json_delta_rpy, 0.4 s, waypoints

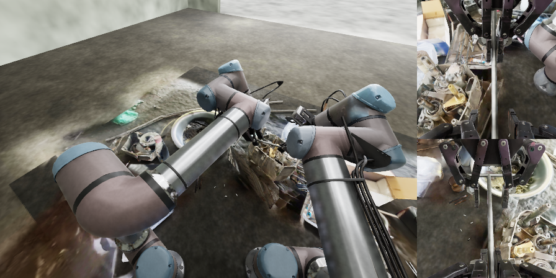R 339 -268 402, 25 34 -91, 80 -59 0, 12. L 398 -188 383, -31 -43 -85, -81 59 0, 43. Camera -57 27 911, 66 -2 -75, -3 -100 0

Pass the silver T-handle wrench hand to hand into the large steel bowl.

{"right": {"position": {"x": 0.1, "y": 0.1, "z": 0.1}, "grip": 0.00}, "left": {"position": {"x": -3.7, "y": -2.8, "z": -8.2}, "rotation": {"roll": -0.3, "pitch": 0.0, "yaw": 0.0}, "grip": 0.02}}
